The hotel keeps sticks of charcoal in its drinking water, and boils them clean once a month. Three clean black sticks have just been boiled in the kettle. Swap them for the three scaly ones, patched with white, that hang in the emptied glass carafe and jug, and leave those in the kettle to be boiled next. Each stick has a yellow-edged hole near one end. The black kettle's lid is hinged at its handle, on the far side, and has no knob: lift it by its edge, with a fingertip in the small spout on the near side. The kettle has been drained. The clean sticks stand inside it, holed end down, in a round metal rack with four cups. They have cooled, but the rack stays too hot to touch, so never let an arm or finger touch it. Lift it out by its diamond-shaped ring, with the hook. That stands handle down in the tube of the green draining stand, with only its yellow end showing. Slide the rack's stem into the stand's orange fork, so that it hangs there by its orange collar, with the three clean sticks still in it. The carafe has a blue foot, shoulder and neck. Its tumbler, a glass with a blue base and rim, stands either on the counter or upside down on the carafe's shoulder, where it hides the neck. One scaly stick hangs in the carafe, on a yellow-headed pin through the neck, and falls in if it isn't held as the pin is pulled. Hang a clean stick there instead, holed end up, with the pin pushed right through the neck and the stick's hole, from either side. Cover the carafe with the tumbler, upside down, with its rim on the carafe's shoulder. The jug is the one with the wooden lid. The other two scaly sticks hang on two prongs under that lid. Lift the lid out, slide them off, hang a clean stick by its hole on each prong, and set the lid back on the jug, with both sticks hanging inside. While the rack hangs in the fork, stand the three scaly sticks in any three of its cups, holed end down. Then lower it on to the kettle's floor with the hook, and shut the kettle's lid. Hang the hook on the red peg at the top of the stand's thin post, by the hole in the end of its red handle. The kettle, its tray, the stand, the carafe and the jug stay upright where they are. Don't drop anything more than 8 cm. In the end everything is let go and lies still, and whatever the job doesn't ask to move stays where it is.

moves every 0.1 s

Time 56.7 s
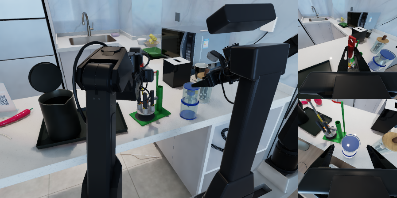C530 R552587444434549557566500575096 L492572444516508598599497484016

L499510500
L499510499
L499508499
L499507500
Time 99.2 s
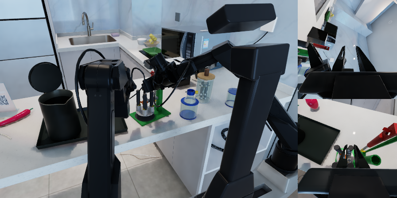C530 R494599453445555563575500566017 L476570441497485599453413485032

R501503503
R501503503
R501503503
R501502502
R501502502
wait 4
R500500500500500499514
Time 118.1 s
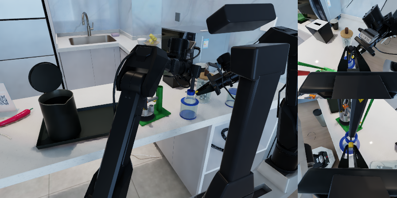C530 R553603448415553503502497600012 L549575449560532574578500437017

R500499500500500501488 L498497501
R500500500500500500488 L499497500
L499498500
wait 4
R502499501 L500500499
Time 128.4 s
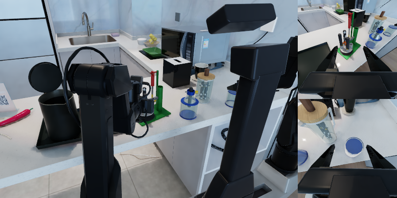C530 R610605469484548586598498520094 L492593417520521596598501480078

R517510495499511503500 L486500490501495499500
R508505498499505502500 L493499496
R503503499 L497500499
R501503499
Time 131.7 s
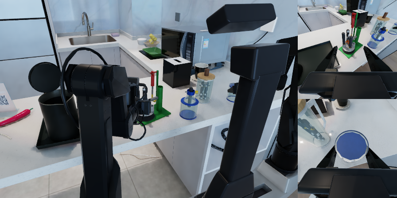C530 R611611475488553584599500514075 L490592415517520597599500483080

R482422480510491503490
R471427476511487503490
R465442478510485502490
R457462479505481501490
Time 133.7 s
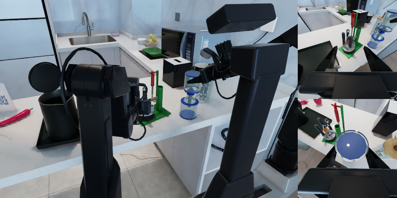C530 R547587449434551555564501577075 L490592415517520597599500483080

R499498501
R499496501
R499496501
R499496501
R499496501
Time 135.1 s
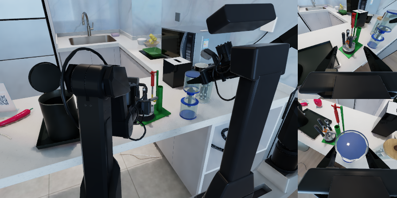C530 R547587449433549556565500576075 L490592415517520597599500483080

R499510500
R499509499
R499509499
R499509500
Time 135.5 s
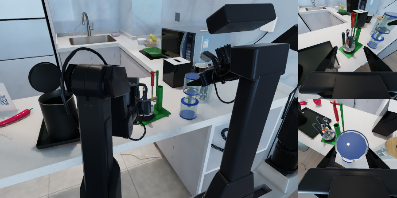C530 R547589449433548557565500576075 L490592415517520597599500483080

R499511500
R499509500
R500509499
R499509499
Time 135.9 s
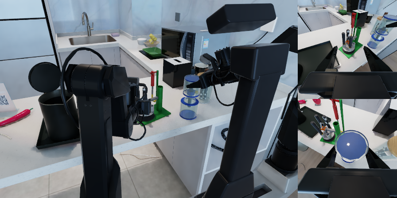C530 R547592450433548557565500576075 L490592415517520597599500483080

R499511499
R499509499
R499509499
R498509500
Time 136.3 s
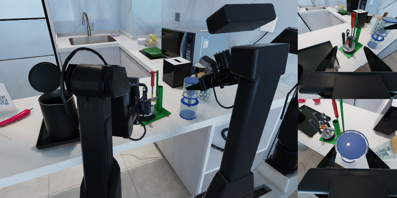C530 R546594449433548557565500576075 L490592415517520597599500483080

R499509500
R499510499
R499509499
R499511499
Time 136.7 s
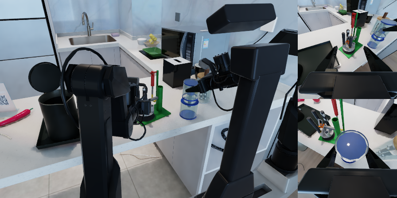C530 R546597449433548557565500576075 L490592415517520597599500483080

R499511499
R499511499
R500511500
R500510500
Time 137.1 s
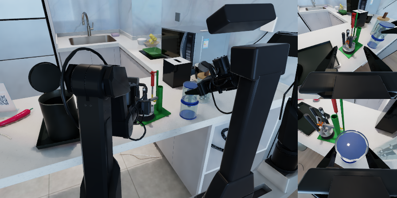C530 R546600449433549557565500576075 L490592415517520597599500483080

R500507500
R500504500
R500502500
R500502500
R500502499
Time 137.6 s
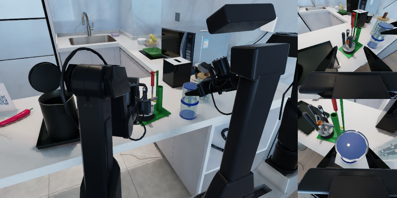C530 R546601449433549556565500576075 L490592415517520597599500483080

hold
hold
hold
hold
R500500500500499500520
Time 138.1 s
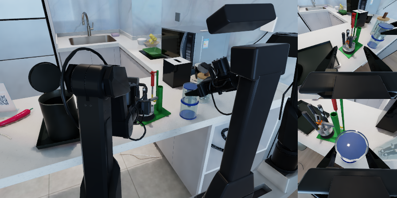C530 R546601449433549556564500577077 L490592415517520597599500483080

R500500500500499500520
R501501500499500500514
R501502500
hold
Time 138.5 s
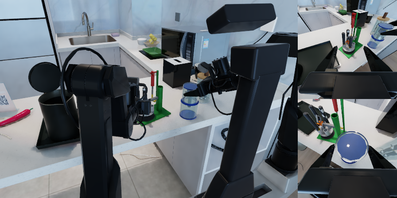C530 R546600449433548556564499577093 L490592415517520597599500483080

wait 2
R505492496
R510483492
R513469489
R515464487
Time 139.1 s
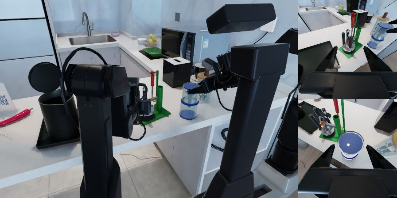C530 R550594446433550556564500577093 L490592415517520597599500483080

R518472511503503505489
R520482536505507510489
R527498553506510510480
R532507555507510508486
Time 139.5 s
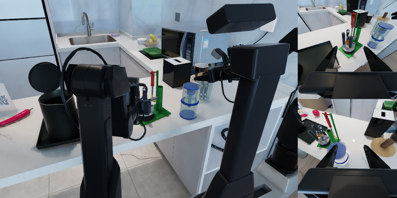C530 R558586460432535564569503572074 L490592415517520597599500483080

R540510552508510507480
R545508548508509507486
R543507537507508504484
R538506528506507502491
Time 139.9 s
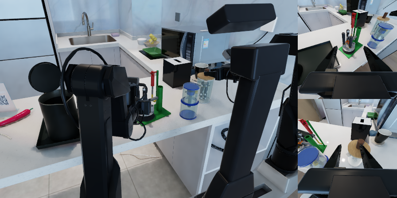C530 R573587476436521574576501565051 L490592415517520597599500483080

R526504516504504502493
R518504510503503501500
R508504504
R503504501
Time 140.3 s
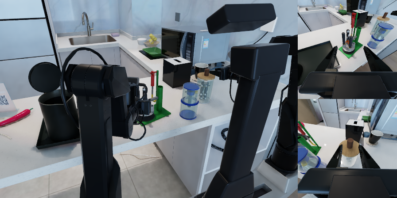C530 R579587480439517577578500562047 L490592415517520597599500483080

R500503499
R500503499
R500503499
R500502500
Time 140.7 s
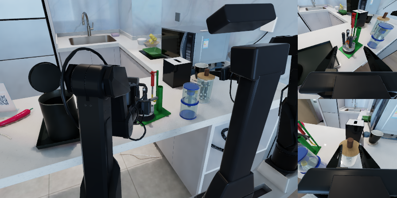C530 R579588480439517577578500562047 L490592415517520597599500483080

hold
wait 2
R495504505
R490506511500498500500
R485509517499497500492
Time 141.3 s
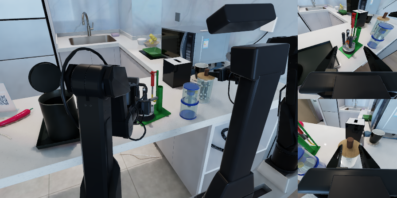C530 R577590483438517577578500563045 L490592415517520597599500483080

R483508520499498500492
R486506515500499500492
R490503509
R495500503
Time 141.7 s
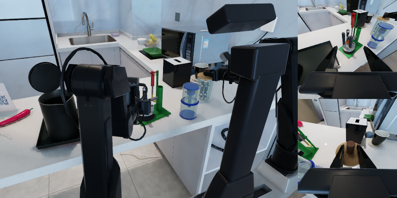C530 R573592488437518576577500564036 L490592415517520597599500483080

R497498501
R499499500500500500464
R499499500500500500464
R499498500500500501479
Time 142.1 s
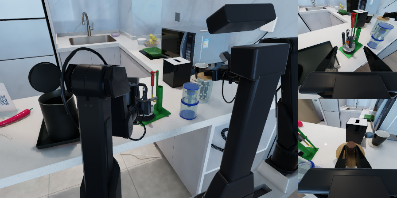C530 R573592488437518576577500564022 L490592415517520597599500483080

R499499500500500501478
R499499500500500500478
hold
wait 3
R500490500
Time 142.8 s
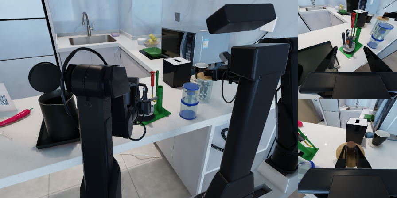C530 R573592488437518575577500564022 L490592415517520597599500483080

R500481500
R500471500
R500464500503500501490
R500462501503500501490
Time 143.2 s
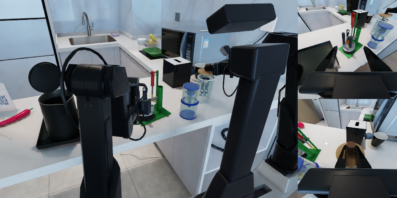C530 R573584488437521575577501564022 L490592415517520597599500483080

R500463500
R500454500503500501490
R501445500503500501490
R501443501504500502490 L512492514505508510500
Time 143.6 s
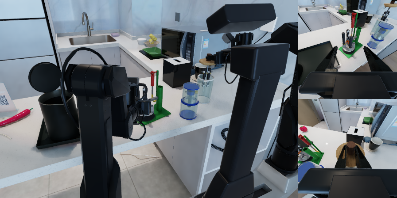C530 R572569488437521575577501564022 L490592416518520596598503481080

R501447501504500501490 L524484527510515519500
R501453500 L534478539516520525500
R501453500 L539479543519522529500
R499449496503499501490 L541480542522521531494
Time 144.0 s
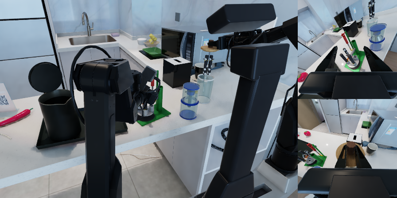C530 R572556488437521575577502564022 L501581427536507593584541465080

R497447492503497501490 L540481540524520531494
R490452480504493501490 L541483535526518530494
R485458469504490501490 L539484532528517529500
R483466463502488501490 L539486526530516528500
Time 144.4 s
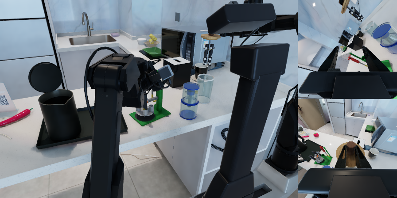C530 R568539480430520568570502572022 L517569441561491579540589479072

R484469464502488501490 L537486524532515527500
R484471465503489501490 L536489519535513526495
R484472464503489501490 L535490516537512525495
R483471463502488501490 L534494512538512523495
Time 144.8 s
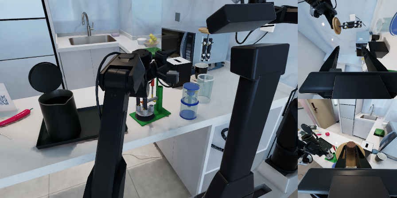C530 R561530466420520556557502582022 L530559447579480558503596529067

R484471463502488501490 L532495509539511522500
R484471464503488501490 L530499505541509520500
R483473464502488501490 L529501502541509518500
R486476470502490501490 L527505498543509516495
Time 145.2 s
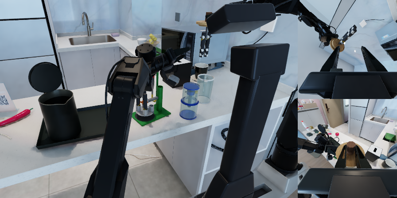C530 R554521452412519543544502590022 L540554446591476533486557581064

R488480476502492501490 L524507496544509515495
R492487485501494500490 L520510496536507511500
R495492490501496500490 L516511496529506508500
R498495496 L512512497519505505500
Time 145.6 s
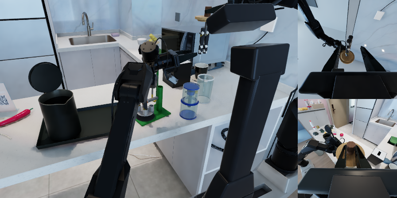C530 R551517447409519536537501593022 L546554443597478513488507599061

R499497499 L508510499510503503500
R500498500 L506510500504502502500
L505507500
L505506500
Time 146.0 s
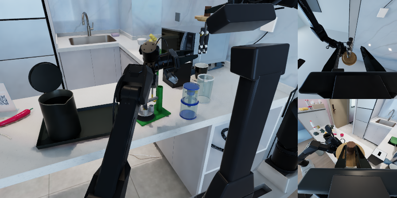C530 R551516446409519536537501593022 L547555443597479510490499599061

L504507499
L504507499
L504506500
L504505500
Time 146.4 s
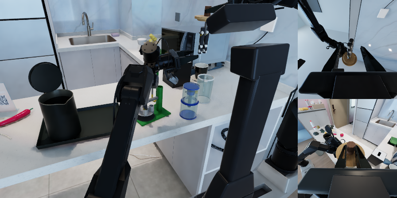C530 R551516446409518536537501593022 L547556443597479509490500600061

L502504500
hold
hold
hold
L503495500500500500478
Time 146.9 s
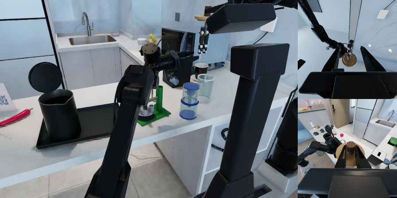C530 R551516446409518536537501593022 L548557443598480509491500600056

L506491499500499500478
L511489499500499499477
L514488499500500499487
L512488499501500499492
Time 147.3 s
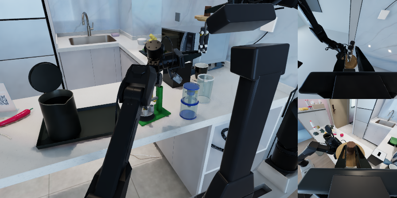C530 R551516446409518536537501593022 L551555443598480509491501600028

L509493500
L504500502
L501501502
L500501502500500500475
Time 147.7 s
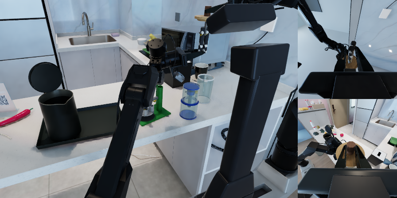C530 R551516446409518536537501593022 L554553443598480509491501600022

L500500501500500500475
L500500501499499500484
L500501501499499500484
L499499500500500500484
